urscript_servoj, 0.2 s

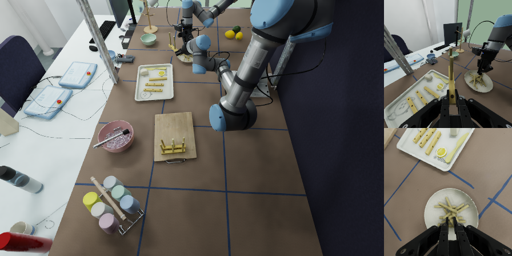R joints 46 -78 99 -61 127 24, 459 -325 87, 0 24 -97, 62 -76 -19, 16. L joints -28 -126 -98 -138 -87 -26, 494 -23 245, 50 -62 -60, -78 -63 0, 18. Camera 357 1109 1015, 3 -57 -82, -100 -4 -1
servoj([0.7973, -1.3660, 1.7266, -1.0695, 2.2082, 0.4148]) # right
rq_move(208) # right
servoj([-0.4934, -2.1913, -1.7070, -2.4128, -1.5138, -0.4531]) # left
rq_move(203) # left

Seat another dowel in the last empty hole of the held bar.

servoj([0.8347, -1.3627, 1.6734, -1.0368, 2.2936, 0.0258]) # right
rq_move(209) # right
rq_move(255) # left
